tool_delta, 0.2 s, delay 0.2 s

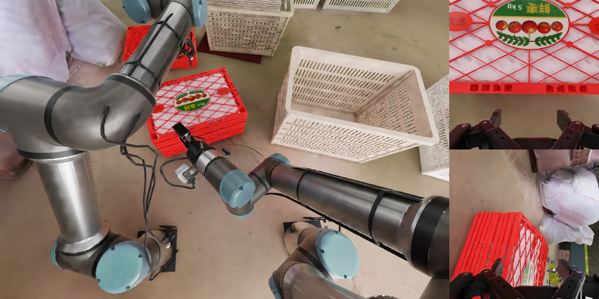R -140 510 265, -58 44 68, -31 -90 31, 88. L -188 551 631, 5 99 -13, -94 0 -35, 88. Camera 749, 1 92 39, 100 -2 0

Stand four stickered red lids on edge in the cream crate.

R435437545484470513500 L500500500500500500500
